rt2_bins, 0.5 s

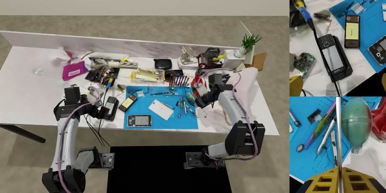R 302 -287 114, 22 20 -96, 50 -87 -6, 4. L 255 270 190, 52 -39 -76, -55 -83 4, 94. Camera -111 46 962, 47 -2 -88, -1 -100 1

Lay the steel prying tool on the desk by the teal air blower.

0 107 83 124 129 129 90 255 124 107 103 124 116 90 0
